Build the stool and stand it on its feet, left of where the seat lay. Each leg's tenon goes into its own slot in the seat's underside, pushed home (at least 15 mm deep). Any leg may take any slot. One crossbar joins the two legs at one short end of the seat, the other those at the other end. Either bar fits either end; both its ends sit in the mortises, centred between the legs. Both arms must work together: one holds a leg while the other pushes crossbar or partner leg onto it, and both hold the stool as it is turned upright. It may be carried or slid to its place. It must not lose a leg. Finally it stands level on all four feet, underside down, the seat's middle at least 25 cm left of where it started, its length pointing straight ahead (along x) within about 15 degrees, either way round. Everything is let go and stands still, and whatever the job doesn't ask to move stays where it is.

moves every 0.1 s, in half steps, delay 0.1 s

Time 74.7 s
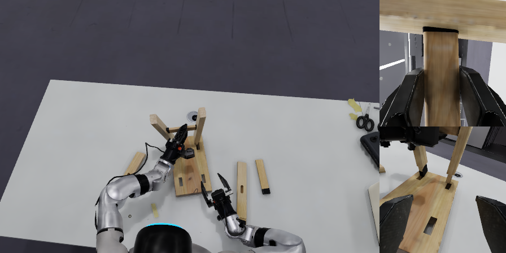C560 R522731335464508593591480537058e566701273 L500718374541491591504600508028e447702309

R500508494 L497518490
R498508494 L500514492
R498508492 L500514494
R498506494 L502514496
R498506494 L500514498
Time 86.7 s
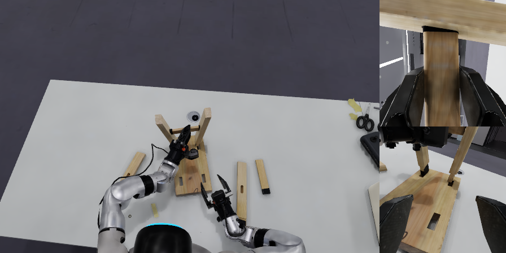C560 R521732334464510593591482537058e566702273 L503719374539493592503600506028e450704309

L508484500
L506488500502502494490
L504494500504500494490
L508492502504500494490
L510492501
L514494501
L516494499
L516494499
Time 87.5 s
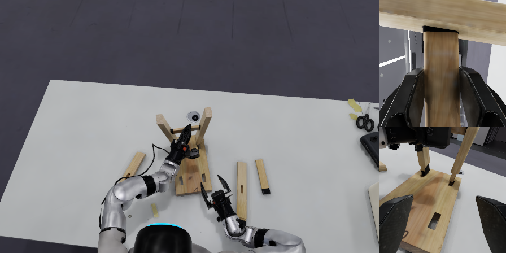C560 R521732334464510593591482537058e566702273 L504719374538491592504600508028e452704309

L516496499
L514494499
L512494497
L510496497
L510494497
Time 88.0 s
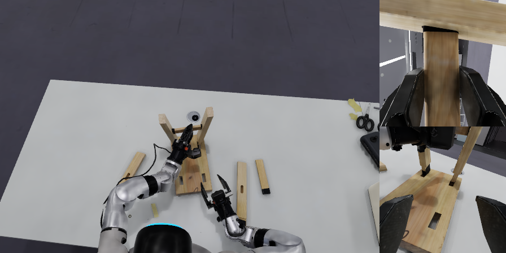C560 R521732334464510593591482537058e566702273 L505719375538490592504600509028e453705309

L510494497
L508494498
L508494498
L508494498
L510494497500502500490
L512492499500502502490
L510492499500500504490
L510490499502500504490
L508490496504500504490
L508490494
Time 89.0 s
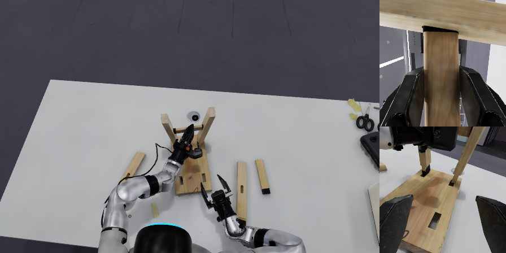C560 R521732334464510593591482537058e566702273 L506720375538493592501600507028e454704309

L506490492502500504490
L506490492
L503490490
L500488492
L498488492506502500490
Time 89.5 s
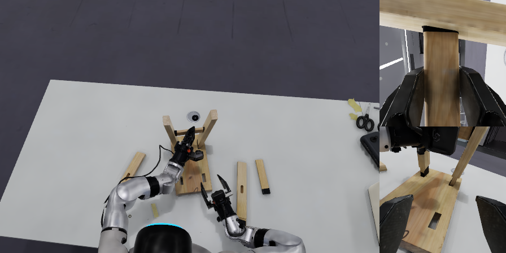C560 R521732334464510593591482537058e566702273 L507721373538495592499600506028e454704309

L498490492
L500490494
L500490494
L502488496
L504490494
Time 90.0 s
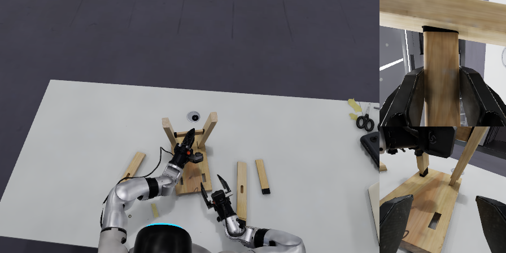C560 R521732334464510593591482537058e566702273 L507721371538495592498600507028e453704309

L504490496
L504490498
L504490498
L504490498
L504490498
L502488498
L502488498
L504490498
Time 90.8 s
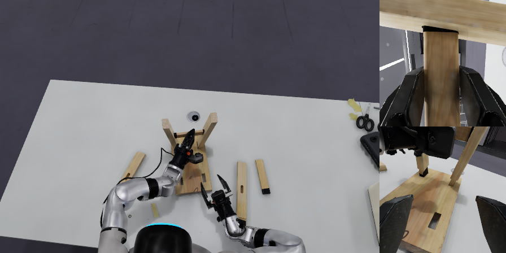C560 R521732334464510593591482537058e566702273 L507721371538494592498600507028e453704309

L504490500
L504490500
L502492506496502498490
L501496512490504497490
L499500520484504495490
L499500524482504493490
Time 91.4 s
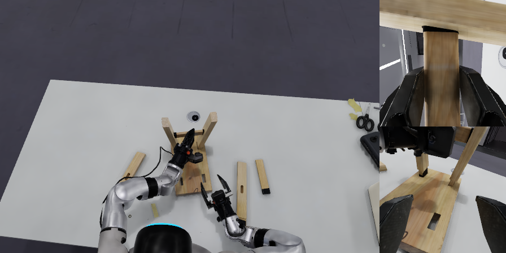C560 R521732334464510593591482537058e566702273 L506722372539499592498600503028e453703310

L499500526482502493490
L499500526482502493490
L499498522486502495490
L501492518490500495490
L501498510494500496490
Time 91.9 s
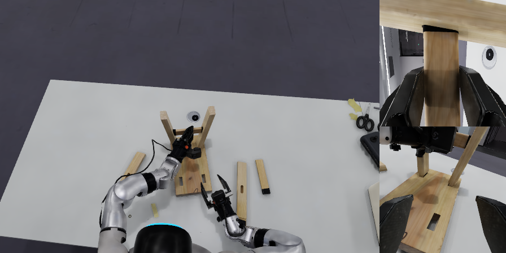C560 R521732334464510593591482537058e566702273 L506726376540512591500599487028e453702310

L502504504496498498490
L502512500496500498490
L502520496494498498490
L502528494492500500490
L500536492488498501490
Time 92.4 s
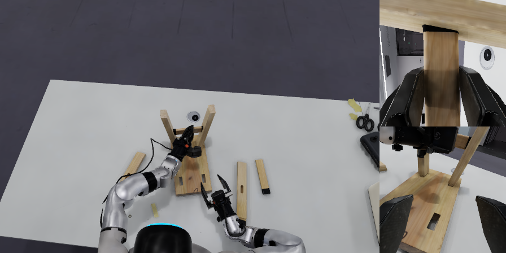C560 R521732334464510593591482537058e566702273 L506726377540513591501599486028e453703310

L499550490482500503490
L499566486476500503490
L497580484470500506490
L495594480464498506490
L493592478466498506490
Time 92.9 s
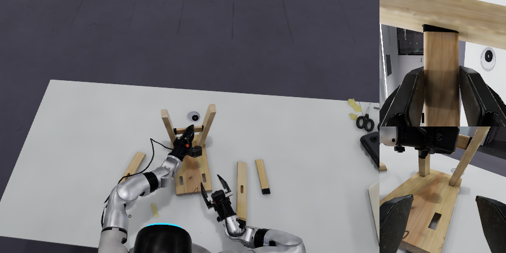C560 R521732334464510593591482537058e566702273 L506726378540512591502599486028e454703310

L493586478468500506490
L493586476468500508490
L493586476468500508490
L493586476468500508490
L493584476468500508490
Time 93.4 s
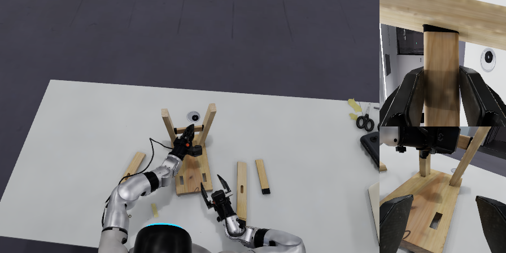C560 R521732334464510593591482537058e566702273 L506726378540512591503599486028e455703310

L493556480478500505490
L495528484488500505490
L495502488498500502490
L498478494508500502490
L498482498506500500490
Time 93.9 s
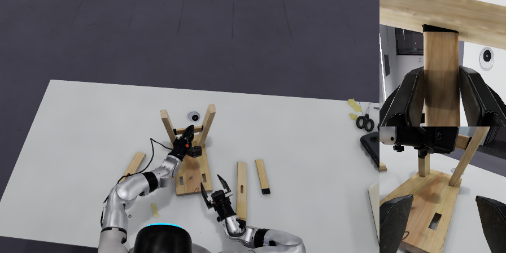C560 R521732334464510593591482537058e566702273 L506726377540513591501599485028e454703310

L500486500
L502488502
L500488502
L500488502
L502488502
L500488502
L500488502
L500514496496500502490
L499540490486500505490
L499564484478500505490
L499588478470502508490
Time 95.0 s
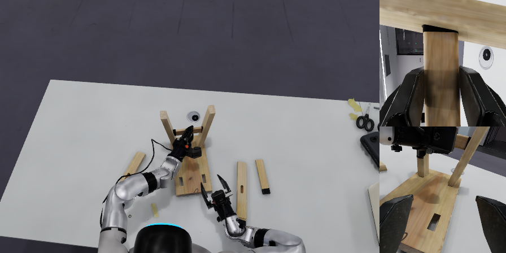C560 R521732334464510593591482537058e566702273 L506726377540513591501599485028e453703310

L497610472462502510490
L496632464455502512490
L502628460455504512490
L510626453454506510490
L507624452454506510490
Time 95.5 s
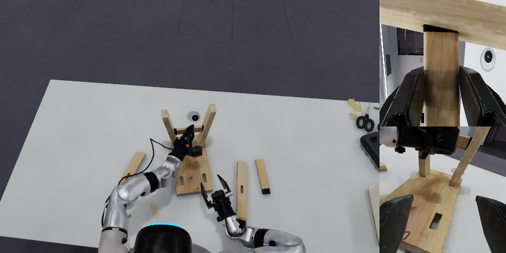C560 R521732334464510593591482537058e566702273 L506727378540512591502599486028e455703310

L507624452454506510490
L488626459455500514490
L468630468455494516490
L468630468455494516490
L472628465455496514490
L484626461455498514490
L494626456455502512490
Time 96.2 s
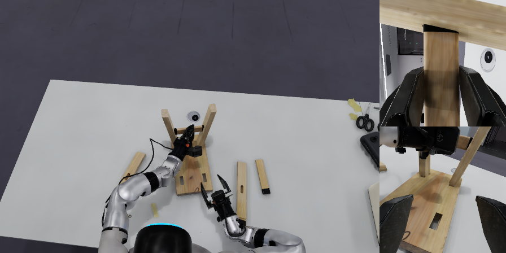C560 R521732334464510593591482537058e566702273 L506727378540512591502599486028e455703310

L492600464464500510490
L492572470472500509490
L493546476480500507490
L495524484488500503490
L496502494498500500490
L498478502506500498490
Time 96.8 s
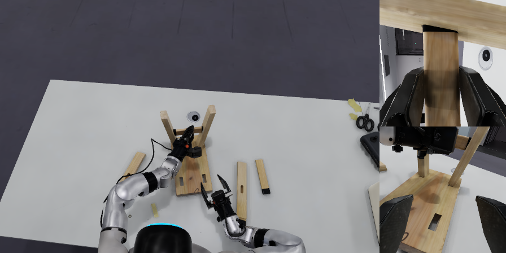C560 R521732334464510593591482537058e566702273 L506727377540514591501599485028e453703310

L500482502
L500484502
L500486504
L500486504e496504498
L500486504
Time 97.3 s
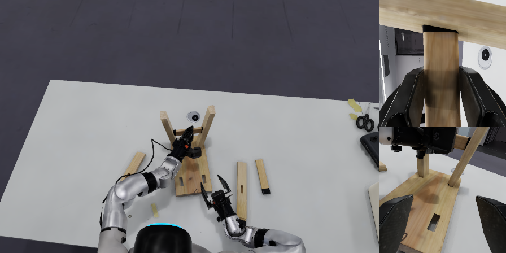C560 R521732334464510593591482537058e566702273 L506727377540514591501599484028e453703310

L502486502
L500486504
L500486504
L500486502
R520506503492502498492 L500486502504500500529
R538510508482506499492 L500486502504500500529
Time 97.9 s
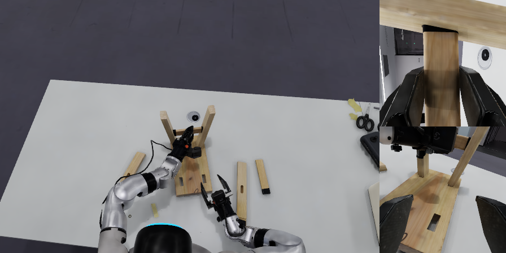C560 R522732334464511593591482537057e566701273 L506727377540514591501599484030e452703310

R561518511470512498495 L491484484504500500524
R567520513464514500500 L486482467504500498506
R575526512460516498500 L473484447502500494500
R577530512460516500500 L471490435497498490500
R577530512458516500500 L459498436489494483500
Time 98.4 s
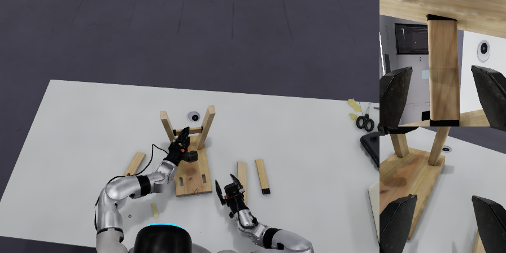C560 R535736336473531591594488532051e568692270 L501726371538514591501599484055e446702309

R581530514458518498500 L457502440483490475500
R585528514458518498500 L449508447476488469500
R585526514460518498500 L447508449476486465500
R587524513460520498500 L445506449476486463500
R587524515460520496500 L447502451476486463500
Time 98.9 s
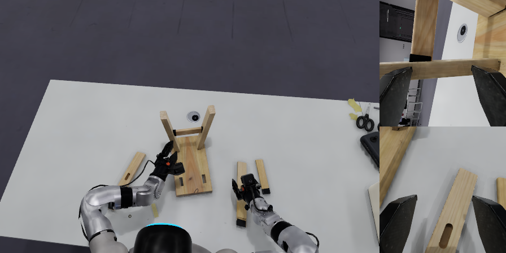C560 R551743338482558579597496525051e567685268 L487730360532524592519593469055e432704304

R589522515460520496500 L445500451474486463500
R587522513460518498500 L449500451474486463500
R587518513462520498500 L449502451474486463500e445504445
R585514514466520498500 L449502451476486461500e449498441
R567506511474516497500e490520535 L449500453476486461500
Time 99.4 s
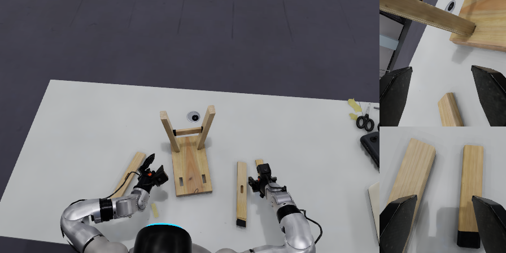C560 R567749341492580559599499515051e566686274 L472734350526537589544577455055e419705293

R554502505482514497500e491518524 L450498455478486463500
R534492506494508498500 L451504452476486461500
R521486511 L449508453474486461500
R513486509 L451510452474486461500
R509488510 L451510452474484461500
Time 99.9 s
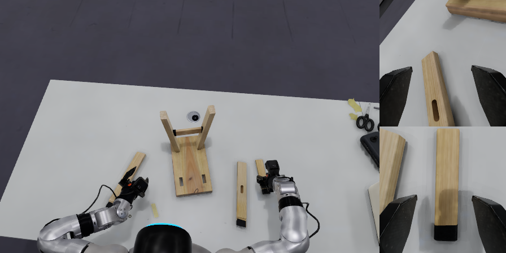C560 R574751340495587550600500509051e565689279 L457738340525549584566554448055e410699279

R509488510 L451512452474484461500
R508488508 L448514455474484461500
R506488508 L446514457476484465500
R506488508 L448516461478484469500
R508488508 L460512470483486475500
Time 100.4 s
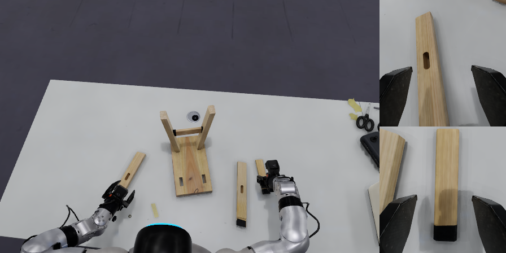C560 R574751340495587550600500509051e565689279 L444742330530559575582525448055e407688270

R508488508 L467512476485488479500
R508488508 L469512476485488483500
R509488510 L469512478487488487500
R508490508 L471510482489490491500
R506490508 L475508483490492493500
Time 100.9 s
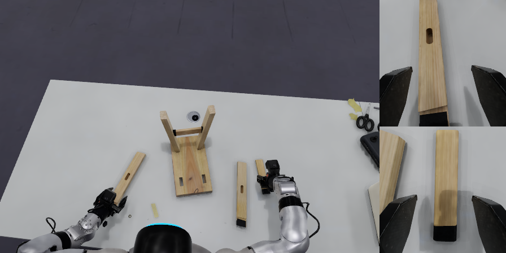C560 R575751341495586550600500509051e565689279 L437744326533561572587509452055e407684267

R504490508 L477508485492492494500
R504490506 L479508487492492494500
R504492506 L479510485492492494500
R502492506 L477510485492492494500
R504492506 L479508487492492496500
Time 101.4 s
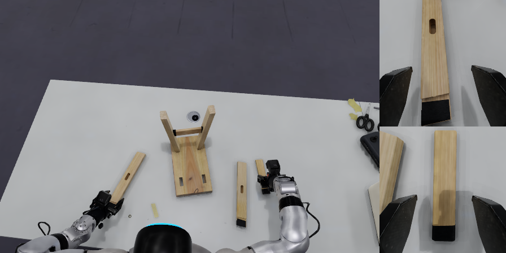C560 R575751341495586550600500509051e565689279 L434746324535563569588502453055e408683267

R504492506 L483506491494494498500
R504492506 L488506493496494500500
R504492506 L490506493496494500500
R504492506 L490504493496494500500
R504492506 L490506493496494500500
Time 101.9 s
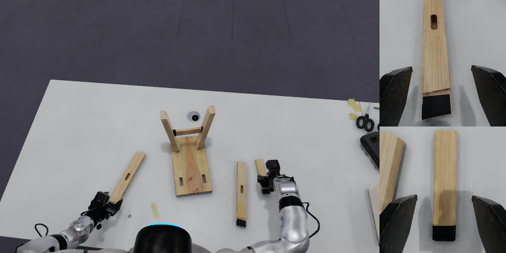C560 R575751341495586550600500509051e565689279 L433746323536563569589500454055e408682267

R504492506 L490506495496496500500
R504492508 L490506495
R504492506 L492504494
R504492506 L492504494498494502500
R502494506 L492504494498494502500
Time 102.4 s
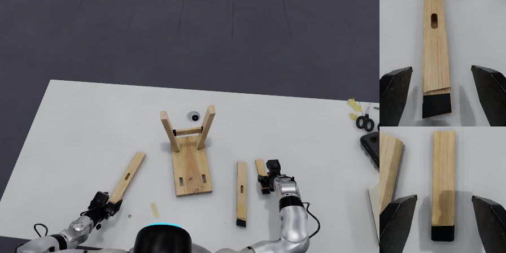C560 R575751341496586550600500508051e565689279 L433746323536564568589499454055e408682267

R502494506 L492504494
R502494504 L496504492
R500494504 L496504492
R500494504 L496504492
R502494504 L494504492
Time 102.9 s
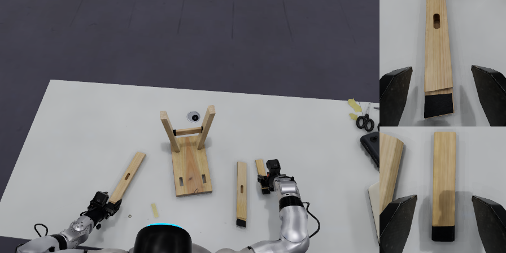C560 R575750341495586550600500509051e565689279 L433746324535563569589500455055e408682267

R502494504 L494504492
R504494506 L496504494
R504494506 L496504496
R504494504 L496502496
R502494504 L496502496
